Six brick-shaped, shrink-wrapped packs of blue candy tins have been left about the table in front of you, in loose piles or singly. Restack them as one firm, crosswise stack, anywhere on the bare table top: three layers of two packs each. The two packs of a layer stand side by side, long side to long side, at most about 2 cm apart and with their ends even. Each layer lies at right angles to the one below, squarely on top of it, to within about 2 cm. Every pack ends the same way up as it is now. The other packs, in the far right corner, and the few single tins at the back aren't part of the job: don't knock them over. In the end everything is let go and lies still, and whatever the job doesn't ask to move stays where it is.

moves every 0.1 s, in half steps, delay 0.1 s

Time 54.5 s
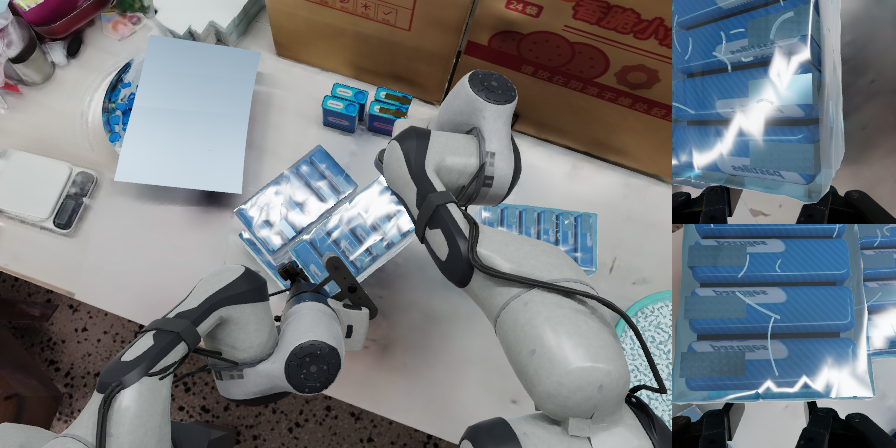C573 R530760338477596487437496578053e556652235 L486763301495589545559539429053e411641209

R383554465482494503500 L511484545518508485500
R394548463482496501500 L524480545518508485500
R410538460482496501500 L536470545518510485500
R418530459484496499500 L544466543516510485500
R435528460484496499500 L538474532510508488500
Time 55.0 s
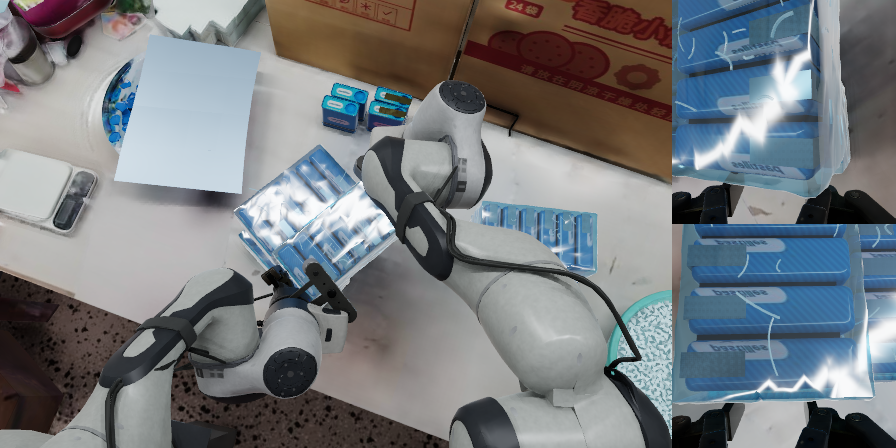C573 R523769339476596486436495577053e556655240 L480770302495588547559541431053e413641210

R445530464485498496500 L530484521505506491500
R447524464485498496500 L528482522505504491500
R462518476489498496500 L517484517505504493500
R471510487491498495500 L509482515505504495500
R481504495493498493500 L502482512506502497500
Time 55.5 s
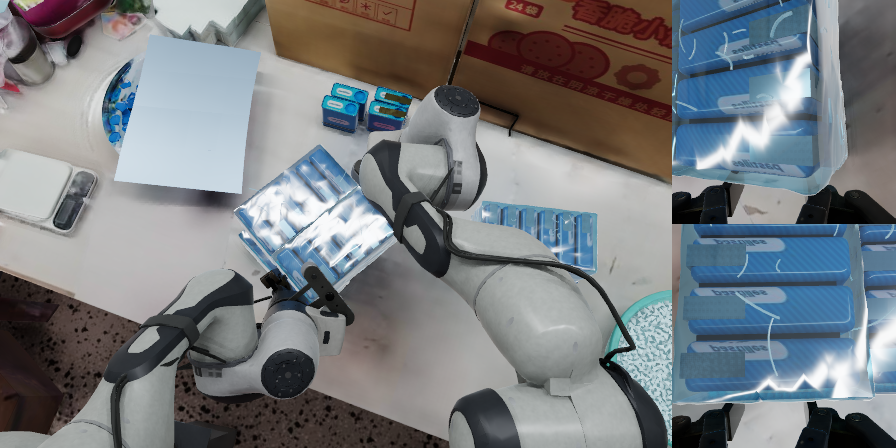C573 R522772338476596484436497577053e556657242 L479773300495589545559539430053e414641211

R488500502495498493500 L495484509506502497500
R493500505495500493500 L491484508506502497500
R497500507497500492500 L487486504
R502502510497500492500 L480490503504500499500
R506502513497500492500 L476492500
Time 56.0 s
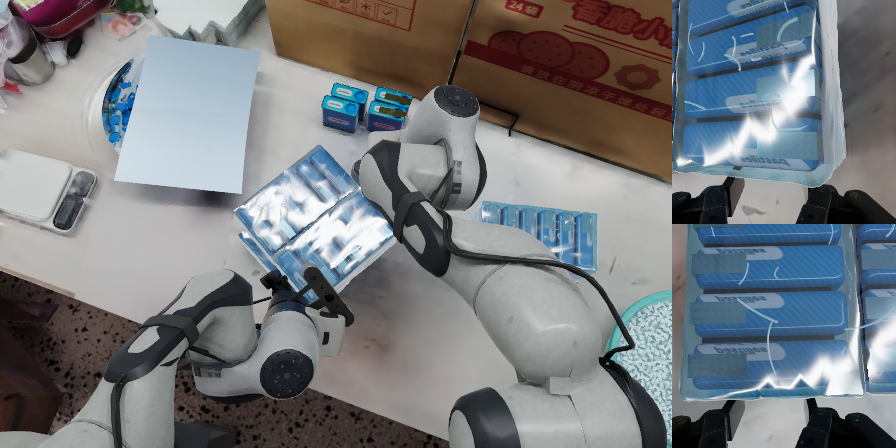C573 R522772338476596484436497576053e556657242 L479773300495589545559539429053e414641211

R511502518498500490500 L469494497504500501500
R513502518498500490500 L469496495
R513504516496500490500 L469496497
R512506514496500490500 L467494497
R512508512496500490500 L467494499
R512508512496500490500 L467494499e489504471
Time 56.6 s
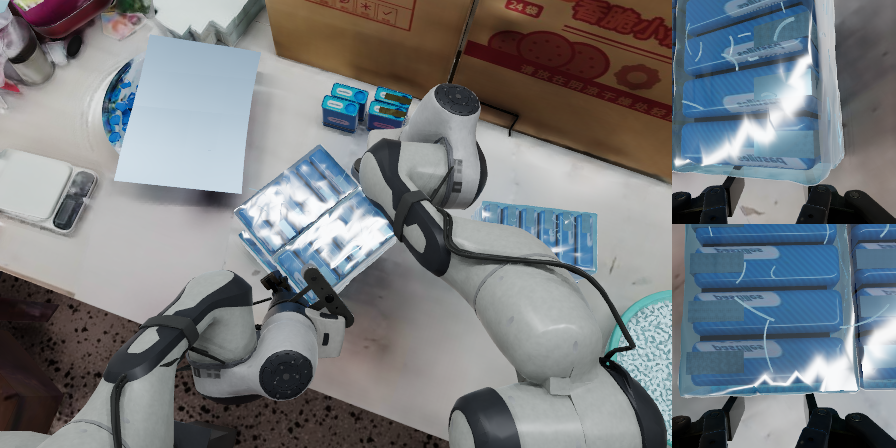C573 R522772339476596485436496576053e556657242 L479773300496589545559539429053e414641211

R512508512496500490500 L465494500
R512508512496500490500 L465494500
R512508512496500490500 L466496502505498503500
R510508511497500492500 L466496502505498505500
R506506509 L466496502505498505500
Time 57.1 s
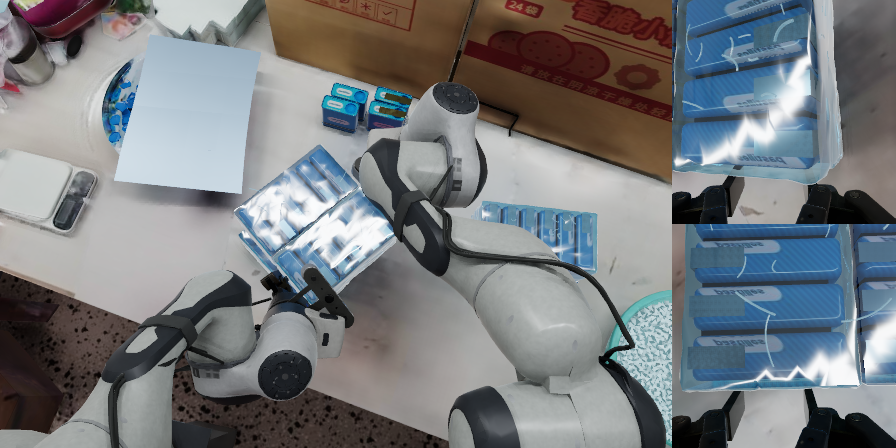C573 R524772340479596484436498577053e556657243 L480773299496589545559538429053e413641211

R501506506 L466496502505498505500
R502502502 L466496502505498505500
L466496502505498505500
L466496502505498505500
L470496501
